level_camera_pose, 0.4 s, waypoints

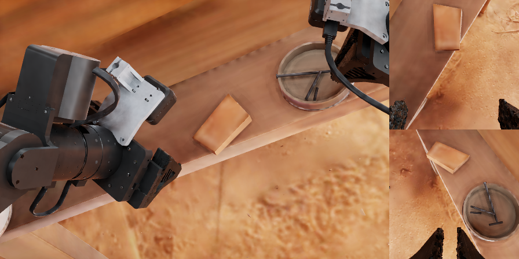R 41 596 393, -65 75 14, 21 0 98, 14. L -195 619 322, 34 86 37, 74 1 -68, 80. Camera 710, -19 86 48, 98 22 0
R510649348435575514521500598014 L451655331534586537574501432080

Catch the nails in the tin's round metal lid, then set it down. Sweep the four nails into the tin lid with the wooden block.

R510649348435575514521501598014 L449652329533586539574501433080
